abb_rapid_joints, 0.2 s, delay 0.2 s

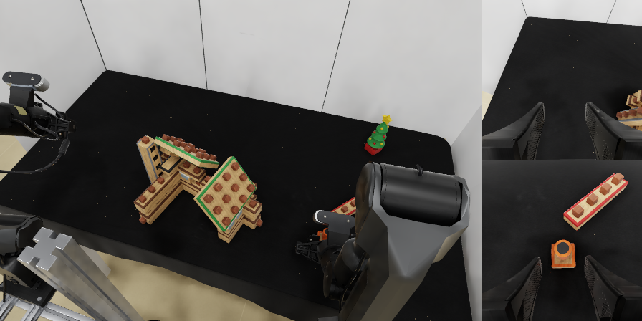R joints 8 103 -3 -2 -50 -1, 245 -272 36, 68 11 -73, 15 -99 -1, 51. L joints 13 46 -31 -5 36 7, 232 353 226, 65 12 -75, 18 -98 0, 49. Camera -133 -193 736, 60 20 -77, 32 -95 0
T_ROB_R: MoveAbsJ [7.5,103.3,-2.5,-1.9,-49.8,-1.0], vmax, fine, tool0;
T_ROB_R: g_MoveTo 50.6;
T_ROB_L: MoveAbsJ [13.1,45.7,-31.4,-5.4,36.2,6.8], vmax, fine, tool0;
T_ROB_L: g_MoveTo 48.7;

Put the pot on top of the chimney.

T_ROB_R: MoveAbsJ [8.8,111.6,-4.3,0.4,-58.3,-1.5], vmax, fine, tool0;
T_ROB_R: g_MoveTo 51.8;
T_ROB_L: g_MoveTo 48.9;
